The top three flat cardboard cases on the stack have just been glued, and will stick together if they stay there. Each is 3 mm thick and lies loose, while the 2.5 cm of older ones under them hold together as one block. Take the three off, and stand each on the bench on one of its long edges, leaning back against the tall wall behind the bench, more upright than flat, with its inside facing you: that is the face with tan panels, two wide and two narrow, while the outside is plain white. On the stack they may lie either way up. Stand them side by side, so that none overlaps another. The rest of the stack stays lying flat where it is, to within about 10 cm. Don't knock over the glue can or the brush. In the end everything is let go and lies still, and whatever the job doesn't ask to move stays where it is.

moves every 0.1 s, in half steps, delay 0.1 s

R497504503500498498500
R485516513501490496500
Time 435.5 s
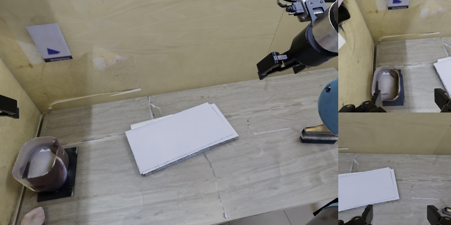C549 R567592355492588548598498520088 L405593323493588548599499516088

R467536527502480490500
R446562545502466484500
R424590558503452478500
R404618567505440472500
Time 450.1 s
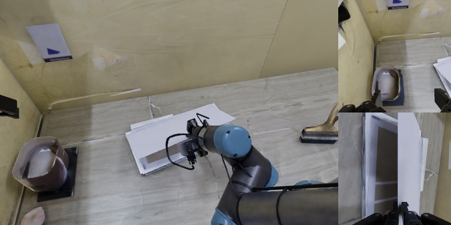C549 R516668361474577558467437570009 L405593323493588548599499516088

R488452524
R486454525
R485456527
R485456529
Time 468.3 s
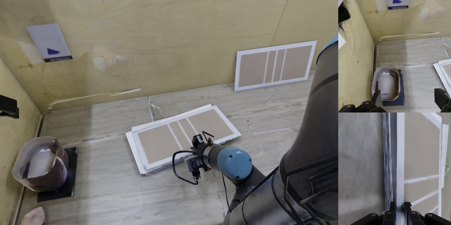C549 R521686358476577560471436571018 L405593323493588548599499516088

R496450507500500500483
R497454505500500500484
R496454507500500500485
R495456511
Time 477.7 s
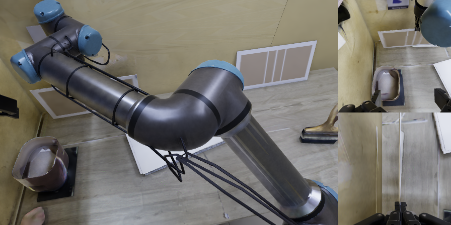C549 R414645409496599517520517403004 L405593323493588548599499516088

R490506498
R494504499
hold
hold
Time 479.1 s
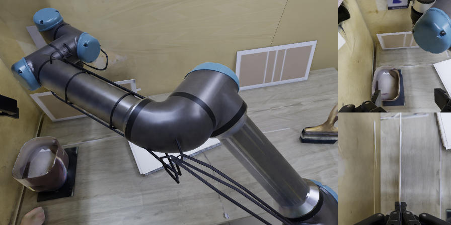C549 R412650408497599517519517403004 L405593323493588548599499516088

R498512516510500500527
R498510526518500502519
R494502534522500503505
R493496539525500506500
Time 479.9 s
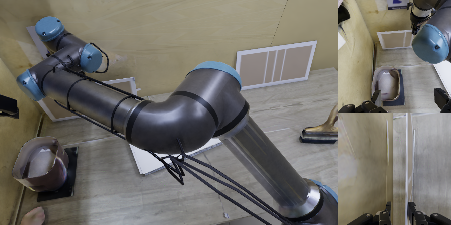C549 R411652415494595531518531407031 L405593323493588548599499516088

R491496545530500505500
R492496541522500503500
R494496535516500504500
R495488528510500502500
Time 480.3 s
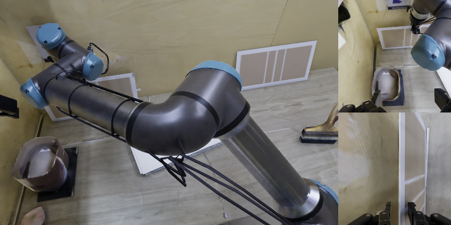C549 R410652421492591542518542411031 L405593323493588548599499516088

R497486522
R500474516
R502464511
R504460499500500500509
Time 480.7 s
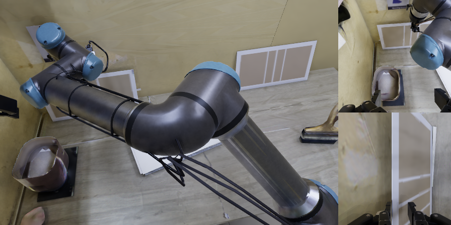C549 R409650423492589544517545413031 L405593323493588548599499516088

R504458491500500500509
R505464489500498500509
R504460483500500500509
R506462477
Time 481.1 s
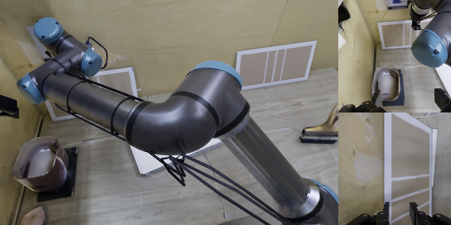C549 R409647423492589544517545412037 L405593323493588548599499516088

R505470481
R506480485
R504486491
R503492495
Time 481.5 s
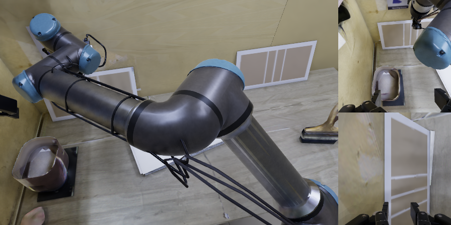C549 R410643420492589544517545412040 L405593323493588548599499516088

R502494499
R502496499
hold
hold
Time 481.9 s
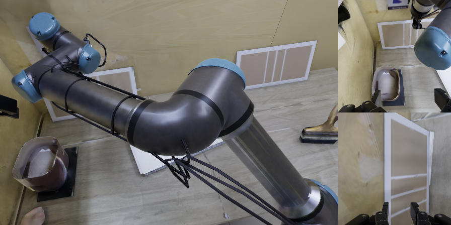C549 R410642420492589544517545412040 L405593323493588548599499516088

hold
R502500500
R507504498
R516508494500498500500
R526514488
R539520483500494500500
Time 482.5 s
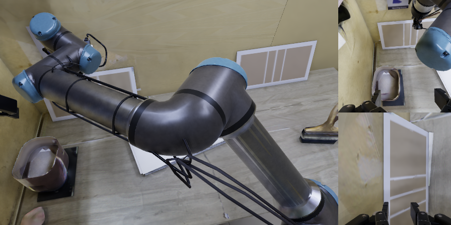C549 R411642419492589544518545412040 L405593323493588548599499516088

R555526476500494500500
R570534467500492500500
R586540459500492502500
R602548451500492502500
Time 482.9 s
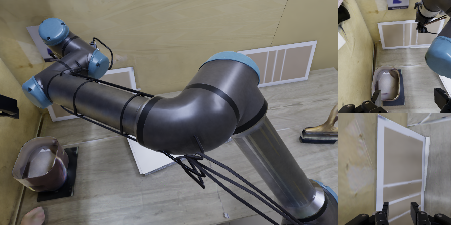C549 R417645417491589544520545413040 L405593323493588548599499516088

R619554440500492500500
R634560429500492500500
R651566419500490500500
R666570408500490500500
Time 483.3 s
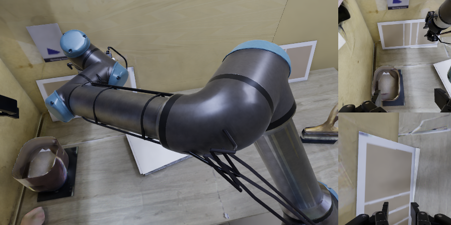C549 R430651410489589544522545414040 L405593323493588548599499516088

R681574399500488500500
R691578390500488500500
R701580382500488500500
R709580375500490500500
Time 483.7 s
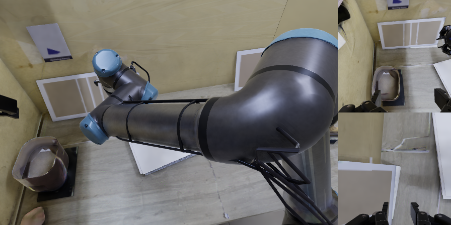C549 R451660398487589543526545415040 L405593323493588548599499516088

R712580370500490500500
R664562402500492500500
R664560400500492500500
R665560398500492500500
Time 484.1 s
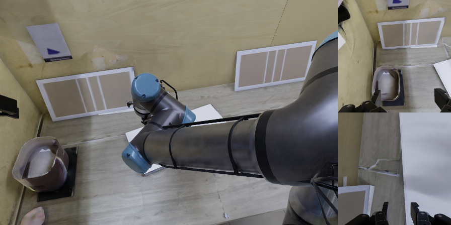C549 R475669384485589543530545416040 L405593323493588548599499516088

R675562388500492500500
R680564383500492500500
R676562384500492500500
R666558390500492500500
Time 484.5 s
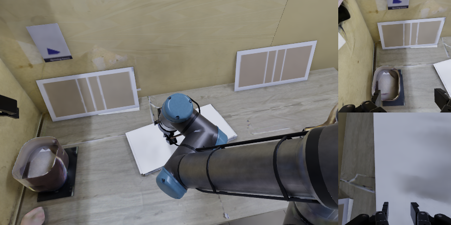C549 R495676371484589542533545417040 L405593323493588548599499516088

R650550400500492500500
R627542415500494500500
R601534432
R574524450
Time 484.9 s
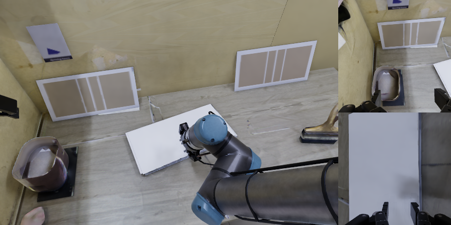C549 R513682358483589542535545418040 L405593323493588548599499516088

R547516468
R527510482
R513504491
R505502497
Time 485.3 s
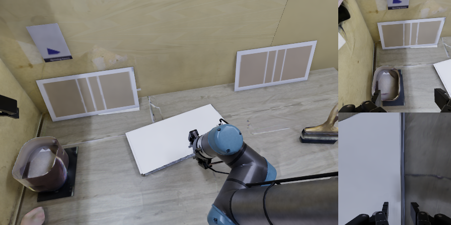C549 R520684354482589541536545418040 L405593323493588548599499516088

hold
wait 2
R496510507
R493520513
R489530518
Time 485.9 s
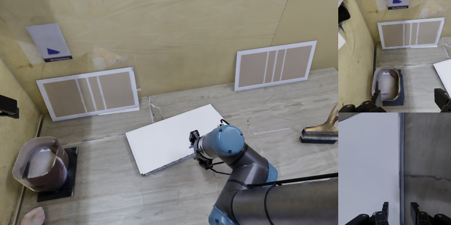C549 R521685353482589541536545418040 L405593323493588548599499516088

R486534523
R486536525
R485538527500498500500
R488534524
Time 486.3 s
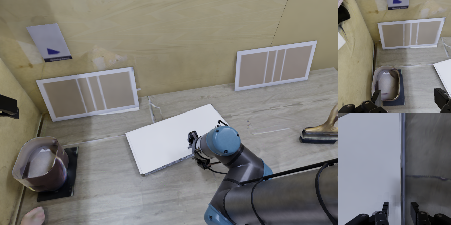C549 R519688356482589541536545418040 L405593323493588548599499516088

R489530520
R492524515
R496518509
R498514501
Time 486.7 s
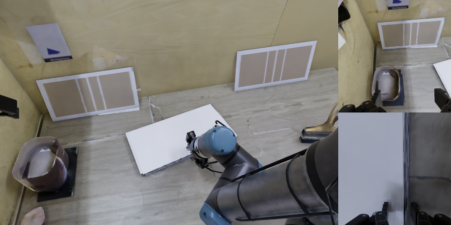C549 R518692358482589541537545418040 L405593323493588548599499516088

R501510496
R505506489
R509504480
R510502476
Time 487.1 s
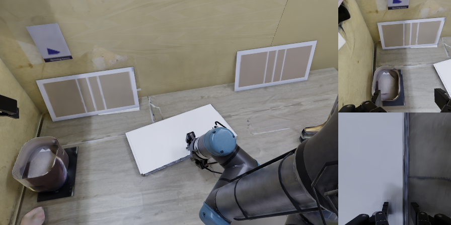C549 R518693358482589541537545419040 L405593323493588548599499516088

R513502472
R513502470
R513502470
R510502474
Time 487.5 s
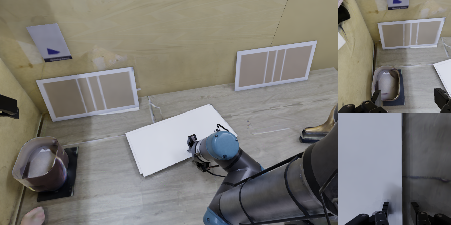C549 R520693355482589541537545419040 L405593323493588548599499516088

R509502480
R505494487
R504486491
R501484496505500503500
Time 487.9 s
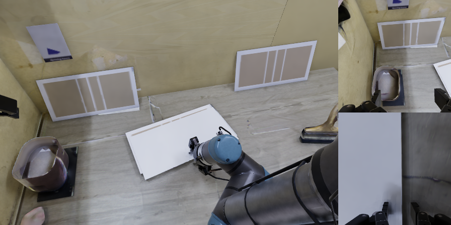C549 R521693353482589541537545419040 L405593323493588548599499516088

R500482500511500505500
R497490505520500509491
R495494511528500513491
R491502519532500514491
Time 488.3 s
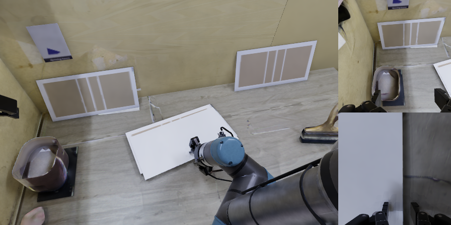C549 R521692352481588544536548420040 L405593323493588548599499516088

R488506524535500517490
R490508524528500513500
R490508522519500509500
R494506515511500505469
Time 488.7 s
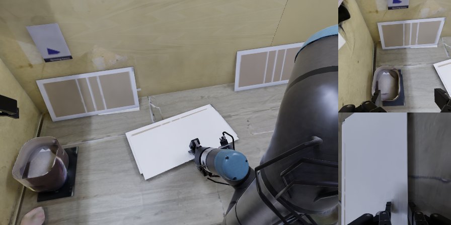C549 R520692355475579556532561428031 L405593323493588548599499516088

R496504509506500501470
R497502505502500500470
R498500501
R498494500500500500476
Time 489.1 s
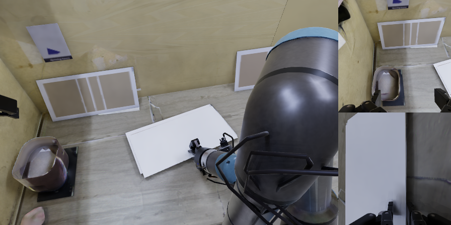C549 R519693357474577559531564430024 L405593323493588548599499516088

R500490500500500500476
R500478500500500500476
R500468500
R500466498
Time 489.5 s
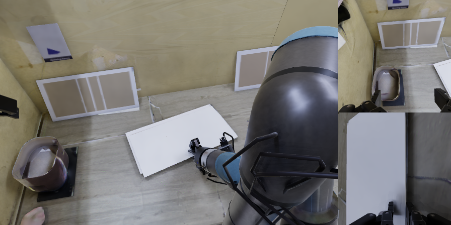C549 R519691357474577559531564430023 L405593323493588548599499516088

R500460500
R498456501
R497454503500500500479
R497452505500500500480
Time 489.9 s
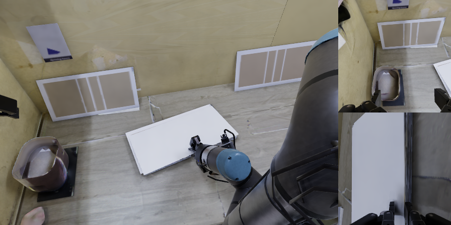C549 R519688356474577559532564430020 L405593323493588548599499516088

R496450507500500500481
R497454505500500500482
R496454509500500500483
R495454511500500500484
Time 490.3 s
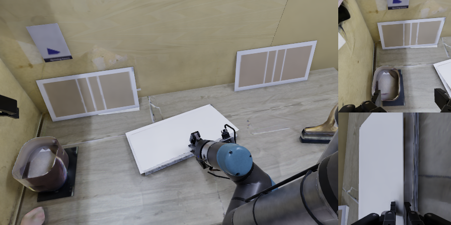C549 R519681357474577559532564430016 L405593323493588548599499516088

R495454513500500500485
R492454515500500500485
R492452515
R492452515
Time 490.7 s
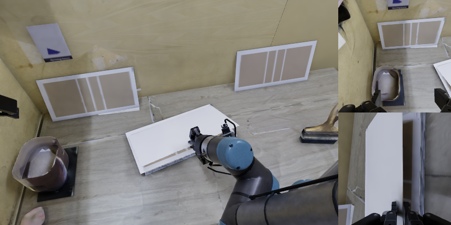C549 R518676359474577559532564430013 L405593323493588548599499516088

R492452517
R491454519
R491454520
R490456522
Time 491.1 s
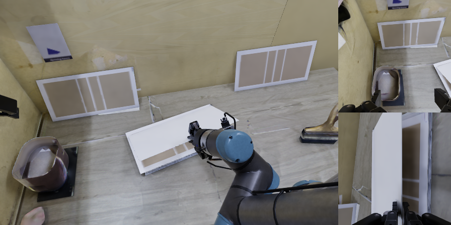C549 R517671360474577559532564430011 L405593323493588548599499516088

R490456524
R490456524
R488456526
R487458528
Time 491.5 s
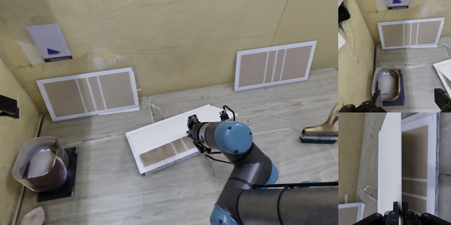C549 R516665363474577559532564430008 L405593323493588548599499516088

R487460528
R487460530
R487460530
R486460532
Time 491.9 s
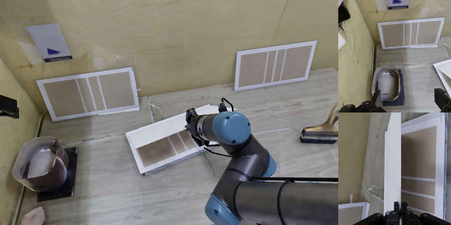C549 R515661367474577559532564430006 L405593323493588548599499516088

R487458528
R490456526
R490456522
R491454520
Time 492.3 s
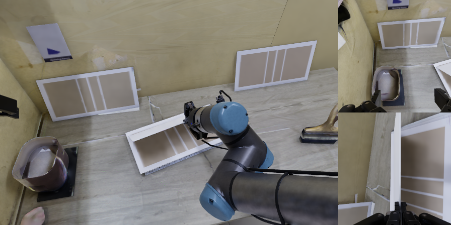C549 R513656370474577558532564430004 L405593323493588548599499516088

R491452520
R491452520
R491452520
R492460517
